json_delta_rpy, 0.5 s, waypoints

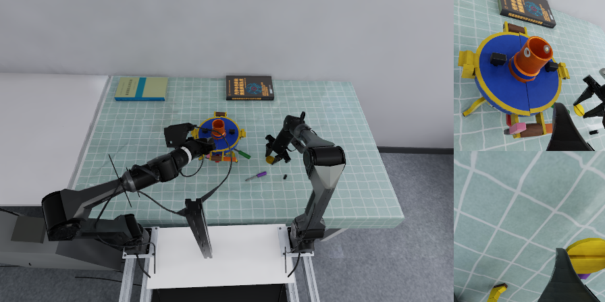R 328 -222 57, -14 24 -96, -85 -52 0, 39. L 265 51 283, 73 -44 -53, -21 -88 44, 34. Camera -194 -8 968, 52 -2 -85, -1 -100 2

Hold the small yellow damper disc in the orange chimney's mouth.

{"right": {"position": {"x": 5.3, "y": 15.7, "z": 38.0}, "rotation": {"roll": 3.1, "pitch": -0.5, "yaw": -7.1}, "grip": 0.00}, "left": {"position": {"x": 8.2, "y": -1.0, "z": -20.0}, "rotation": {"roll": 2.4, "pitch": 7.5, "yaw": 0.5}, "grip": 0.19}}
